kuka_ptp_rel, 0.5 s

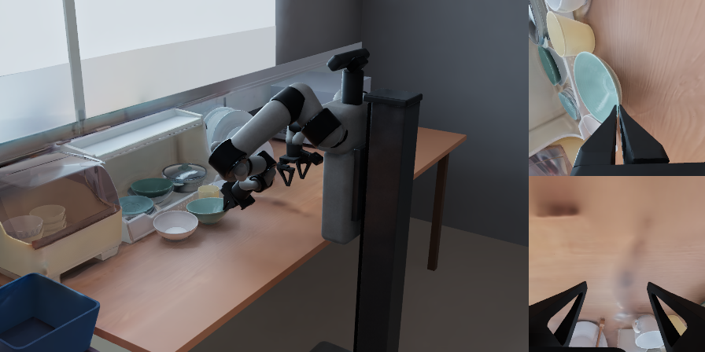R joints -3 74 -7 -141 -23 -51 -92, 337 -184 96, -5 0 -100, 0 100 0, 89. L joints -42 56 -84 -136 -2 70 5, 406 114 70, 64 -2 -77, -77 -3 -64, 4. Torso joints 560. Base. Camera -786 1539 858, 55 -76 -34, -81 -59 0

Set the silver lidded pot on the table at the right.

L: PTP_REL {A1 0.12, A2 -0.50, A3 0.00, A4 0.00, A5 -0.34, A6 0.26, A7 0.83}
L: GRIP(27.6)
